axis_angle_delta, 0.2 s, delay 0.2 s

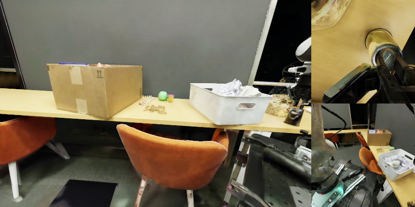R 200 -574 108, 1 3 -100, -87 50 1, 22. Camera 348 417 292, 63 -71 -31, -74 -68 5

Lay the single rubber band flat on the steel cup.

position: -0.1 -0.6 -0.3; rotation: -0.92 0.28 0.29 1.5; gripper: 0.0
